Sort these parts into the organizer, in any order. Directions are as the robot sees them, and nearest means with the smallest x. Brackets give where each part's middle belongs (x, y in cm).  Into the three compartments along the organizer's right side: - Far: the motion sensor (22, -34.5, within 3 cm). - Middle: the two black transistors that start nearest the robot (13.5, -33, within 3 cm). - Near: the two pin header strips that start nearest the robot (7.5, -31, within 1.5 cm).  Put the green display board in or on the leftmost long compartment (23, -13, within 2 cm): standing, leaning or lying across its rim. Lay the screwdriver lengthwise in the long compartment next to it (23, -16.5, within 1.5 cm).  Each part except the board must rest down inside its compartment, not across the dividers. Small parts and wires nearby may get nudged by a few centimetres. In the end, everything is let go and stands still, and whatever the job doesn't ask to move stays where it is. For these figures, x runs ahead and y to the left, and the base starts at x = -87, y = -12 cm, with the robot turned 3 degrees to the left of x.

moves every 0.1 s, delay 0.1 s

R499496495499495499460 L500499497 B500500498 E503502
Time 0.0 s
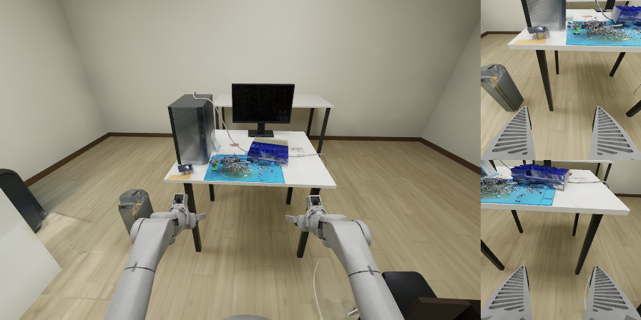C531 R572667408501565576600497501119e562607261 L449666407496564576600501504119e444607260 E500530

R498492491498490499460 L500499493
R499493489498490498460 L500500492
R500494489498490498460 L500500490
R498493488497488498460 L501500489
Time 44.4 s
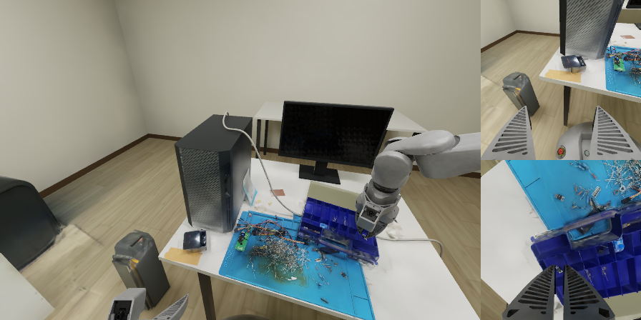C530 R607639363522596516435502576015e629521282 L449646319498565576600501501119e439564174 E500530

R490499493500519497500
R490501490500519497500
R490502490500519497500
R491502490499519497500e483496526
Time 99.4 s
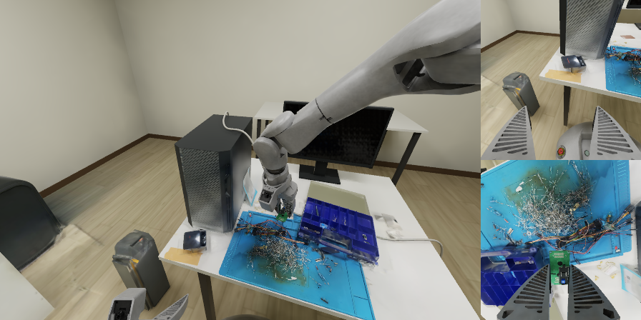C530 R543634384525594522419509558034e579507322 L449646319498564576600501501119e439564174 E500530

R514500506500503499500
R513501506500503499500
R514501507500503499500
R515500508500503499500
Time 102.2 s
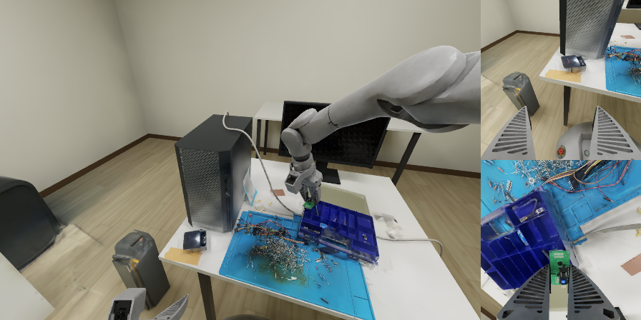C530 R574639402535593513434515574034e581521323 L449646319498564576600501501119e439564174 E500530

R500505501
R501504501
R501503501
R501502502
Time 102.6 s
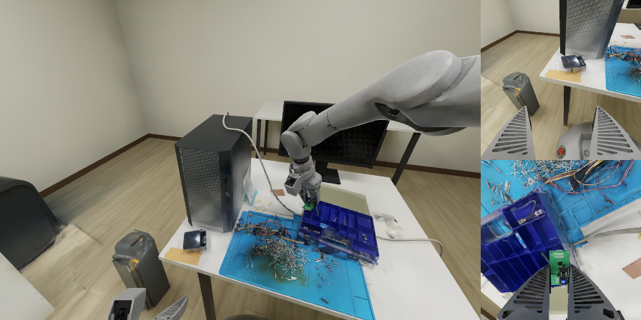C530 R574640402535593512434515574034e580522324 L449646319498564576600501501119e439564174 E500530

R501502502
R501502501501500499514
R501502501501500499513e496498501
R501501501500500500508
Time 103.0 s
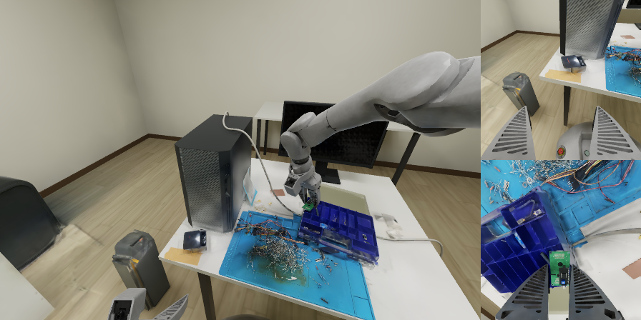C530 R575642402536593513434515574045e580523324 L449646319498564576600501501119e439564174 E500530

R499498502
hold
hold
R500496500
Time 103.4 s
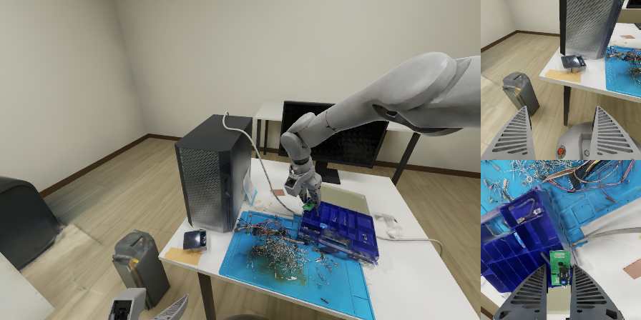C530 R574641402535593513434515574046e580522324 L449646319498564576600501501119e439564174 E500530

R500492500
R501488500
R502485499
R502486499
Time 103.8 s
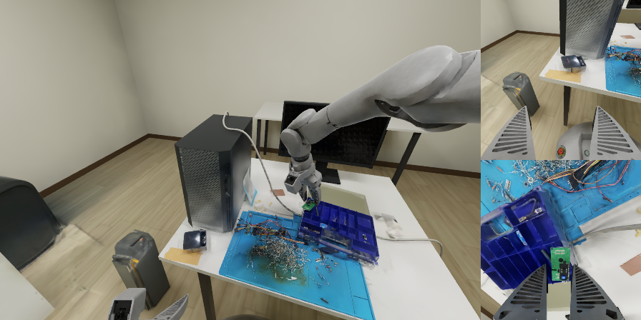C530 R574638403535593513434515574046e580520324 L449646319498564576600501501119e439564174 E500530

R502486499
R501486499
R501487499
R501492499
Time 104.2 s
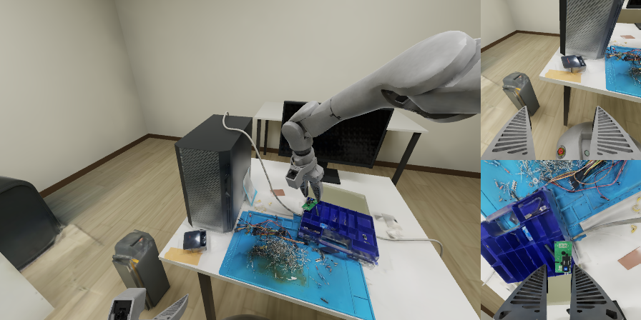C530 R575632403535593513434515574046e581516323 L449646319498564576600501501119e439564174 E500530

R500497499e497494500
Re496496500
R499499501
hold
